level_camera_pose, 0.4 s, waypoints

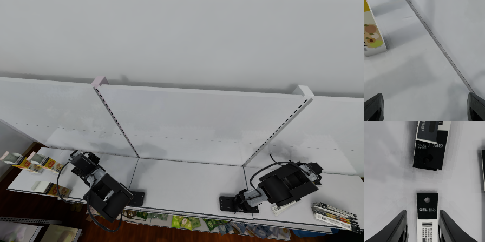R 573 834 204, 21 98 6, 22 1 -98, 30. L -578 775 310, -74 50 46, 52 -2 86, 77. Camera 882, 0 78 62, 100 0 0
R643709301521598506522501402030 L356694328426550546552498586077

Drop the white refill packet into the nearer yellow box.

R642711300518598503522499402031 L356694328426549546552498586078
